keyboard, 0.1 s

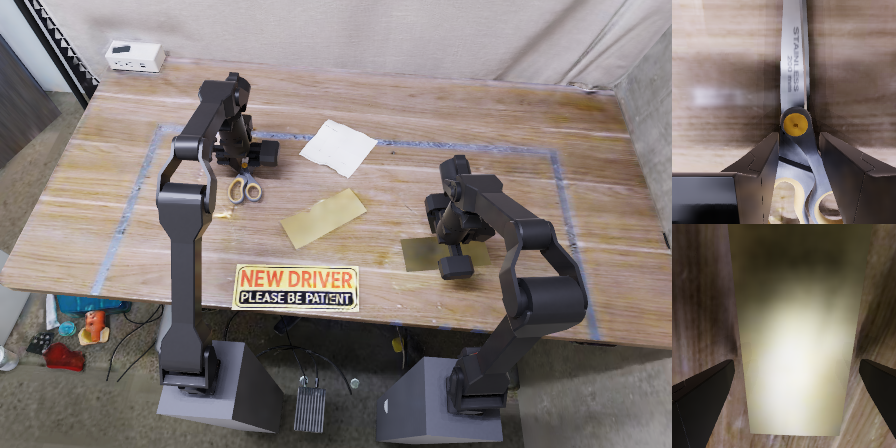R 245 816 386, -1 100 3, 10 3 -99, 86. L -208 819 596, 0 100 1, 100 0 -6, 24. Camera 838, 2 88 48, 100 -2 0

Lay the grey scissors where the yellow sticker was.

L> f1 x24
